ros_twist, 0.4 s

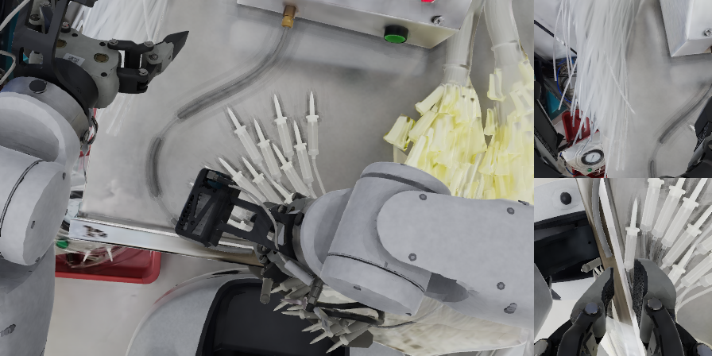R 247 65 63, -11 38 -92, 95 -23 -21, 16. L 450 240 155, 77 -13 -62, -17 -99 -1, 121. Camera 288 72 754, 4 0 -100, 15 -99 0

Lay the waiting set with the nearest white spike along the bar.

right_twist: {linear: {x: 0.016, y: 0.015, z: 0.001}, angular: {x: 0.03, y: 0.01, z: -0.04}}
right_gripper: {position: 0.016}
left_twist: {linear: {x: 0.000, y: 0.000, z: 0.000}, angular: {x: 0.00, y: 0.00, z: 0.00}}
left_gripper: {position: 0.121}
